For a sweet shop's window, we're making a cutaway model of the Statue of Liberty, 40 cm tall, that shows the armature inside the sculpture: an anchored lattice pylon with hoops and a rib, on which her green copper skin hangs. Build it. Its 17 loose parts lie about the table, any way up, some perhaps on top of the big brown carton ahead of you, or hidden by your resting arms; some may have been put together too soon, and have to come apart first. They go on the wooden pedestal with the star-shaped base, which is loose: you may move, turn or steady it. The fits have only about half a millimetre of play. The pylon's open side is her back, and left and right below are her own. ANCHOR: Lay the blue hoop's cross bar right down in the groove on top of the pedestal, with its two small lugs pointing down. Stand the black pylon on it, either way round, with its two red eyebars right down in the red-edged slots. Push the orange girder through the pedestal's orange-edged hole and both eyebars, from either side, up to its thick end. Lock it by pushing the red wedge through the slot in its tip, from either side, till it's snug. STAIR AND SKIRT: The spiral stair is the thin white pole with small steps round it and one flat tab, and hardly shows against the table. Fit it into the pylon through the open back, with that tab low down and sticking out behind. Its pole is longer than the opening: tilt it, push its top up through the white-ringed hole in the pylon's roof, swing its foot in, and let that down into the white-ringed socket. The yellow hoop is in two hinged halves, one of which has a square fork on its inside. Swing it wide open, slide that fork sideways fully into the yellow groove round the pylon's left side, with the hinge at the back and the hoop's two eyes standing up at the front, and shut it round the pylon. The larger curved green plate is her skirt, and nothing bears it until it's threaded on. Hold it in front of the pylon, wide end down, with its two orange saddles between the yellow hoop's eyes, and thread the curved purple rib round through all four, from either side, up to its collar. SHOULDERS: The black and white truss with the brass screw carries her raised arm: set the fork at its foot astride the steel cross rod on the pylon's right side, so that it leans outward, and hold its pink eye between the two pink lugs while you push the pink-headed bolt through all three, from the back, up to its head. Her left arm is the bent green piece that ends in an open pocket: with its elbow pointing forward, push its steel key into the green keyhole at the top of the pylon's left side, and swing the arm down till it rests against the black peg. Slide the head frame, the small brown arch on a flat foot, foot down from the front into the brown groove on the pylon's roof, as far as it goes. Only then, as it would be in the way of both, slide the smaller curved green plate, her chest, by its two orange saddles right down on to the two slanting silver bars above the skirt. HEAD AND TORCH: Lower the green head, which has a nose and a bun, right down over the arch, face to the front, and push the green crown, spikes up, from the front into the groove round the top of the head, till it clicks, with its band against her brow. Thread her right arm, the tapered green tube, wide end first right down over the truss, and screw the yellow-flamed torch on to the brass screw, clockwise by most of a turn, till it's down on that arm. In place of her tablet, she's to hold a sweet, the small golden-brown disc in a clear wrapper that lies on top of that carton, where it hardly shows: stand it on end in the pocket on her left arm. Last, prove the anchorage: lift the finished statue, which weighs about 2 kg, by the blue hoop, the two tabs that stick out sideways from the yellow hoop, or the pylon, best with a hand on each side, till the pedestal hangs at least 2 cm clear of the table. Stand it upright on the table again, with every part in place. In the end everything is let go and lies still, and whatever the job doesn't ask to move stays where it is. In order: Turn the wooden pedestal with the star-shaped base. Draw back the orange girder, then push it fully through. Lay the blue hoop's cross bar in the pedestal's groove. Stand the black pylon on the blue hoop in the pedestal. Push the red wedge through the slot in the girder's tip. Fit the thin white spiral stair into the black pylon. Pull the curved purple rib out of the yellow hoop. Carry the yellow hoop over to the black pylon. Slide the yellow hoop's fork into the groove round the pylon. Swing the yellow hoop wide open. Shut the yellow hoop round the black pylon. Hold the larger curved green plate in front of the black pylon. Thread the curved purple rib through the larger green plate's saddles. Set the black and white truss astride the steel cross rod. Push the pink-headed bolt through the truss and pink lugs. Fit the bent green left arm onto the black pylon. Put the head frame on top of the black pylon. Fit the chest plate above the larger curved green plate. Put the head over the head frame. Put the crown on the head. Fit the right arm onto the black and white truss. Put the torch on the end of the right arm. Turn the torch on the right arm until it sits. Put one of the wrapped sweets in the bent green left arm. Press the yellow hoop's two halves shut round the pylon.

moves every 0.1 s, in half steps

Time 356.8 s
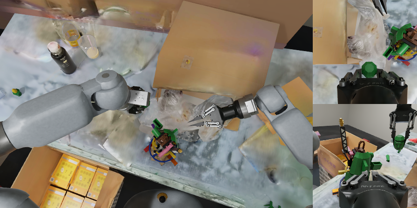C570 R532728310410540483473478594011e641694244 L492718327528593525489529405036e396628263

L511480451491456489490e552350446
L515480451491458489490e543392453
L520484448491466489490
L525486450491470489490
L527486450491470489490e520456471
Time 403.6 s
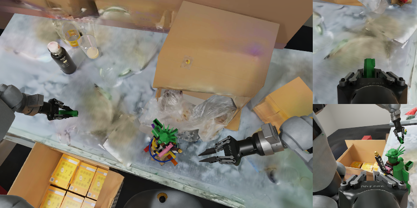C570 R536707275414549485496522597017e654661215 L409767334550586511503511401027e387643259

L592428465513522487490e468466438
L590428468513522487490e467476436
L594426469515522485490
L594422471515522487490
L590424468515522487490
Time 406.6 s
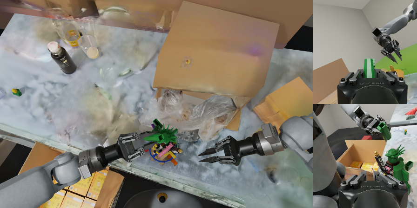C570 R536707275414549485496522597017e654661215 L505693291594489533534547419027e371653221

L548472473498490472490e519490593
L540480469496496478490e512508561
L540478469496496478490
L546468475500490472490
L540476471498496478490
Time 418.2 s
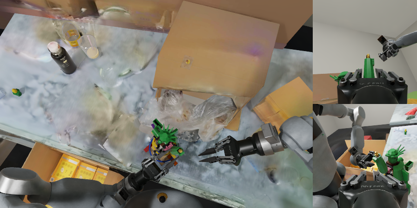C570 R536707275414549485496522597017e654661215 L516715280573449547563523426035e389696250

L467528484
L460520505495492508500
L443516514493486511500
L431520515491484513500
L461508509492490507500
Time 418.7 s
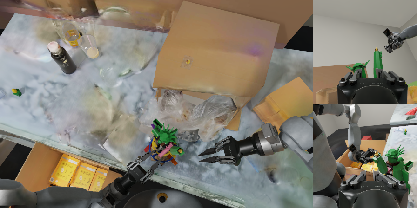C570 R536707275414549485496522597017e654661215 L503720282572458556568524431035e382689242

L461506511493490509517
L447508518493486513517
L433516523491482515512
L437512521489484515500
L435512521489484515500
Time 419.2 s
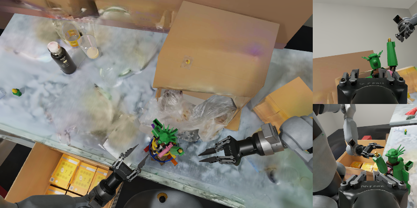C570 R536707275414549485496522597017e654661215 L488724287568471568574528438052e375678232

L435510521491482513500
L435512521491482513500
L435512523489484515500
L435512523489484515500
L435510521491482515500
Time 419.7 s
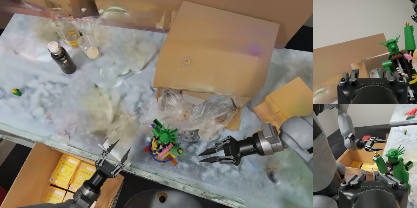C570 R536707275414549485496522597017e654661215 L471728293559487580579533448052e370666219

L435512521491482515500
L435512523491484513500
L435510523491484513500
L434508525491482515500
L435508523491482515500
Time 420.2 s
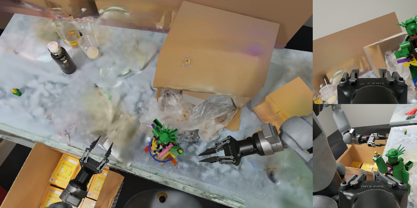C570 R536707275414549485496522597017e654661215 L453732298546502589581539457052e370657206

L437508523493484515500
L436508525491484515500
L436510525491484515500
L438508524493484513500
L436510525491482513500
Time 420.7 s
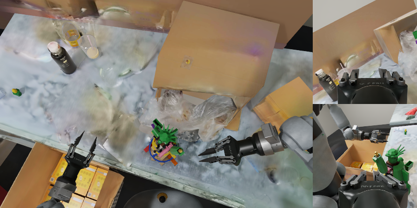C570 R536707275414549485496522597017e654661215 L436736304530516594582547466052e371651197

L434508525491482515500e507492463
L438508526493484511500e506498468
L436514527492484507500
L434518525490484507500
L459508517494490504500
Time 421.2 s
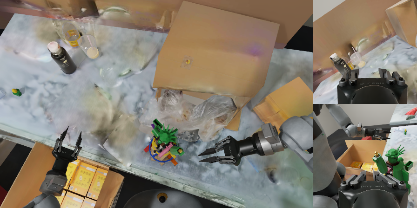C570 R536707275414549485496522597017e654661215 L420740310515525596582551474052e372650191

L461506519496490500500
L446516526492484499500
L436518533492482501500
L466508523496492500500
L464510523496490496500
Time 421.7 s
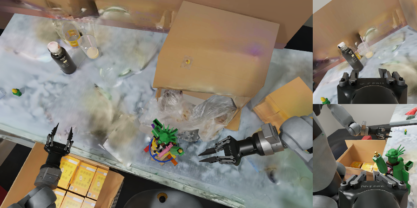C570 R536707275414549485496522597017e654661215 L408744315504531595585549481052e371652192

L448518528493484492500
L440520536493484492500
L464512523496490494500
L462512525498490494500
L452522529493486488500
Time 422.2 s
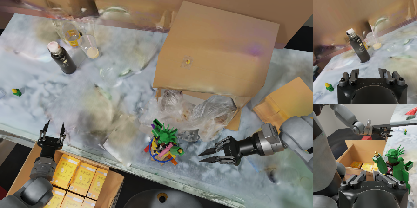C570 R536707275414549485496522597017e654661215 L396749322495537593591541489052e371654196

L439522538493482488500
L462510525498490494500
L464510525498490494500
L450520530493484488500
L441520538493482488500
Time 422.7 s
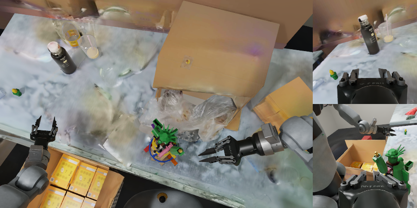C570 R536707275414549485496522597017e654661215 L383755329486543589595531500052e370656201

L462510525498490494500
L462512525497490492500
L450522532495486488500
L439520538493482488500
L460510525496488494500
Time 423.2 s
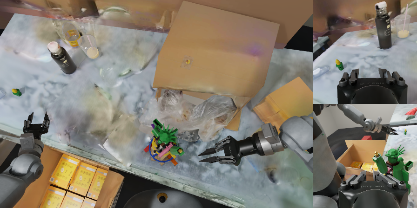C570 R536707275414549485496522597017e654661215 L372760335479549585597523510052e369659207

L462508527498490494500
L450520530495486488500
L437520539493482488500
L458510525496488494500
L462510527497490492500
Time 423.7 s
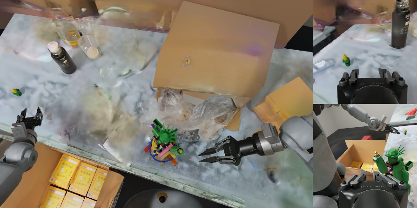C570 R536707275414549485496522597017e654661215 L361765341474555579597516520052e370661214

L450522530495486488500
L435520539495482488500
L458508525498488494500
L458508523496488494500
L448520528493484488500
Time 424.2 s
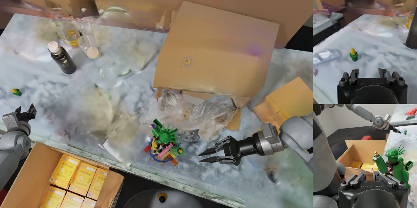C570 R536707275414549485496522597017e654661215 L350771347470562572594508532052e371663223

L441516538495484488500
L456508525498488494500e509498541
L463508519498490496500e509496537
L469512516496492494500
L467510516496492494500
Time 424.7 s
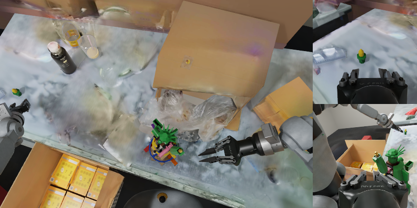C570 R536707275414549485496522597018e654661215 L340774353468567567591503541052e373664233

L471508514498492496500
L479506512500494498500
L487506509498496496500
L488506507
L489504511500496498500
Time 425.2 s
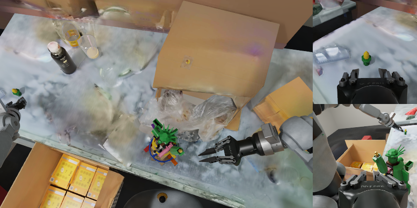C570 R536707275414549485496522597018e654661215 L335775356467569564589501545052e374665237

L488506507500496498500
L489506509498496496500
L492504505
L498500504
hold
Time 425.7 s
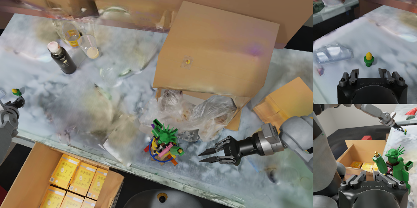C570 R536707275414549485496522597018e654661215 L333776357467570563588500547052e376667240

hold
L492510525
L483516545
L477512544
L472512528
L475514520
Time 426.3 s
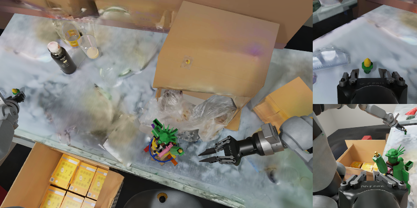C570 R536707275414549485496522597018e654661215 L330780365467571563589500546052e380671249

L483512519
L487508515
L489508511
L491510509
L493510509
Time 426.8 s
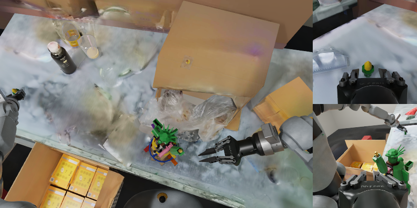C570 R536707275414549485496522597018e654661215 L328783369467570563589500546052e384675254

L493510509
L493510509
L494506506
L494502502500498502460
L498500502502498502460
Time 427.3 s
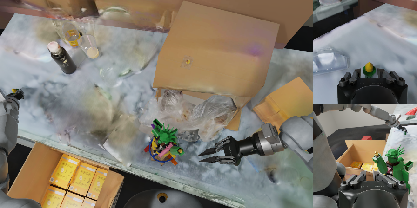C570 R536707275414549485496522597018e654661215 L327784370466570563588500547037e386678256

L502502502502500500460
L502502500500500500470
L502502500500500500470
L502502500500500500470
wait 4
L506480496
L508460493
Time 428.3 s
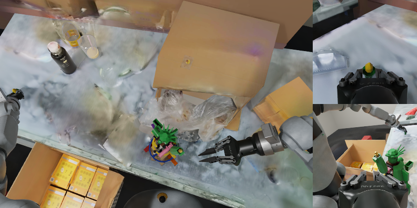C570 R536707275414549485496522597018e654661215 L327782370466570563588500547032e384676254

L527446486504508496490
L547448479504514494490
L562460474504518494490
L571466477505520492490
L569474477503518492490
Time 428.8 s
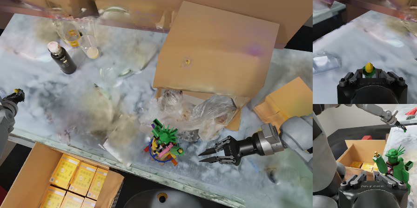C570 R536707275414549485496522597018e654661215 L339771364478569569593495536032e375665240

L560472476503516492490
L566472475505520492490
L566472471505520492490
L541482483502512494490
L543480487502512494490
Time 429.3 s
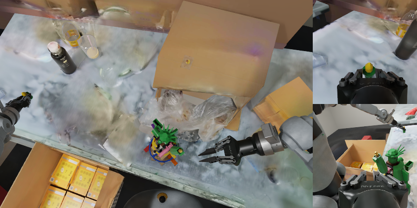C570 R536707275414549485496522597018e654661215 L353765358492568573597488522032e372662228

L555472480504516494490
L562470472505518492490
L541480485504512494490
L541478487504512496490
L553470480506518496490
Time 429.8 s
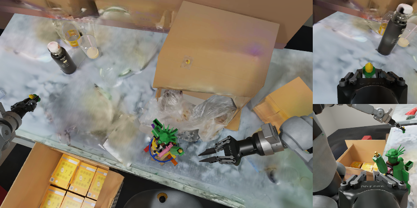C570 R536707275414549485496522597018e654661215 L365760352506566575598483508032e370660220

L562468474506520494490
L539480485502510496490
L541478487504512496490
L553470480506518496490
L558468474506518496490
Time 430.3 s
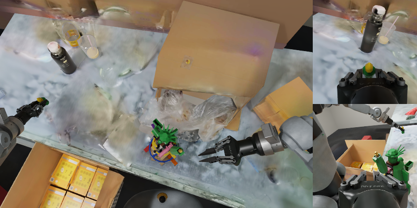C570 R536707275414549485496522597018e654661215 L378754346519563575597479493032e369660212

L539478485504510496490
L541478485502512496490
L551472478504518498490
L560466476506520498490
L539478485504512498490
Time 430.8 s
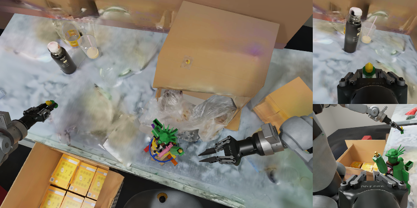C570 R536707275414549485496522597018e654661215 L391749341531560574595476479032e369660205

L539478485504512500490
L551472478504516500490
L562468474504520498490
L539478485504514498490
L537478485504512500490
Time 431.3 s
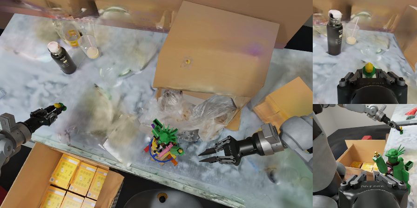C570 R536707275414549485496522597018e654661215 L403744336541558570591476466032e370660201

L549472478504516500490
L564466473506520498490
L539478485504512500490e503512484
L537478485504512500490e503512484
L550474476504516500490
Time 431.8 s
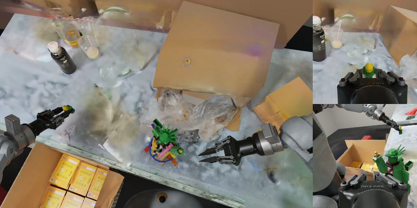C570 R536707275414549485496522597018e654661215 L415738330551556566585478453032e370661197

L562472472504520500490
L541478483504512500490
L539478485504512502490
L548476476504516502490
L562466474504520502490
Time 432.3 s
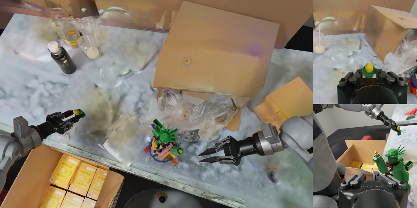C570 R536707275414549485496522597018e654661215 L428732324559554559578480440032e371662195

L537480483502512502490
L539478485504512502490
L550474476504516504490
L562466472506520504490
L539478483504512502490
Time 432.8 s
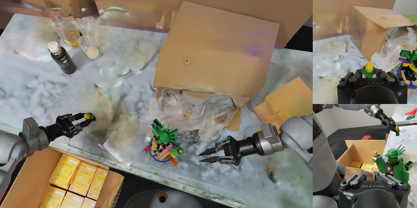C570 R536707275414549485496522597018e654661215 L441727319566554552569484430032e371662194

L537480483502512502490
L549474478504516506490
L564466473506520506490
L543478483504512502490
L541480483502512504490
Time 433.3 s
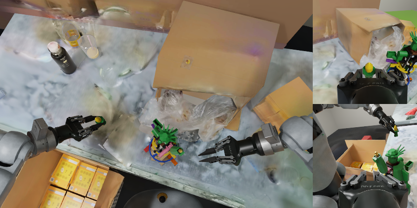C570 R536707275414549485496522597018e654661215 L452722313570555545561488422032e371662195

L550476476504516506490
L564466471506520506490
L539480483502512504490
L541478483504512504490
L550476476504516506490
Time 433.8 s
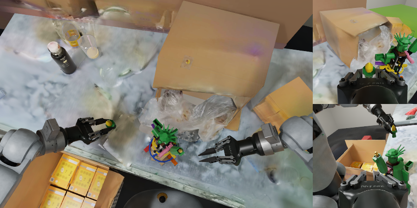C570 R536707275414549485496522597018e654661215 L464716307573557538551492414032e370662198

L564468471505520508490
L539480483504512504490
L539480483504512504490
L548478476505514508490
L564468471507518510490
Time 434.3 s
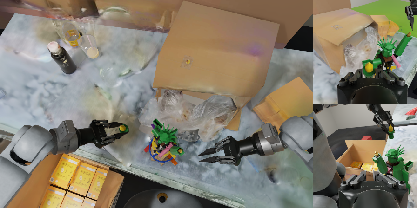C570 R536707275414549485496522597018e654661215 L477711301574561530539498408032e370661205

L539478483504512506490
L539478483504512506490
L549476478505514508490
L562468472507518510490
L537480483505510508490
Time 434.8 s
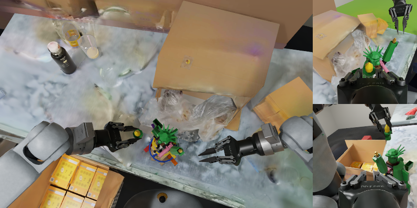C570 R536707275414549485496522597018e654661215 L489705295573565523527503404032e370658216

L539480485505510508490
L549476480505512510490
L562468472505516512490
L537480483505510508490
L533484484505510508490
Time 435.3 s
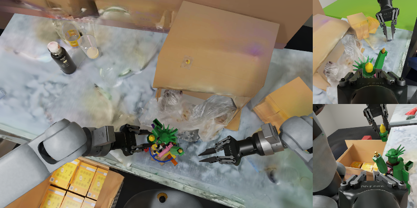C570 R536707275414549485496522597018e654661215 L501700290570569517517508402032e372650229

L547480479505512510490
L558474474507516512490
L533484486505508508490
L535484485503508508490e532426532
L545482481503512510490e547408539
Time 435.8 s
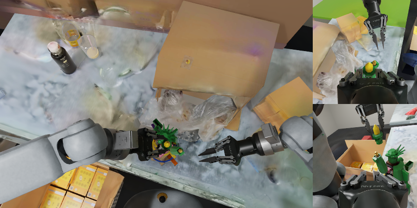C570 R536707275414549485496522597018e654661215 L513695284566574512505511401032e379633240

L543478485507512512490
L534482494505508508490
L520486497504504504490
L516496501504504504490e532442498
L520502497502506506490e540430497
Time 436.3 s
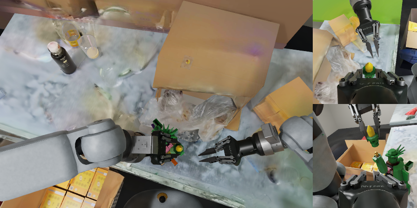C570 R536707275414549485496522597018e654661215 L521693280562578509497514401032e389618245

L514506499502504506490
L512504501502502502490
L512504499502502502490e532452494
L514502499502504504490e539440487
L510502503502502504490
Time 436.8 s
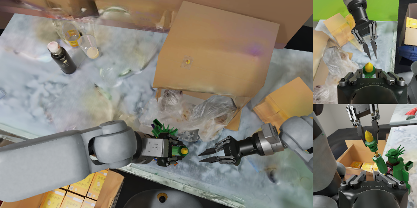C570 R536707275414549485496522597018e654661215 L524694279560580508493515401032e397606245

L510502501502502502490
L506502502e529460486
L504498502e525464482
L496500506
L498500504
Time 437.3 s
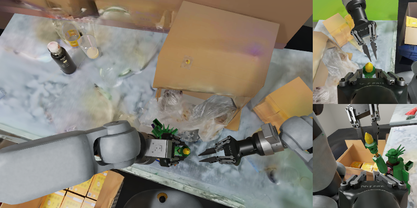C570 R536707275414549485496522597018e654661215 L526695279560580508492516402032e401601244

hold
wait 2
L498502504500500502490
L496506504
L496504504e513484491
Le511484491
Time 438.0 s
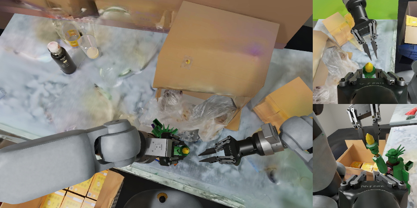C570 R536707275414549485496522597018e654661215 L525695280559580508492516402032e403599243

hold
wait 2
L500502500
L498504500
L498506500
L500506500e517480489
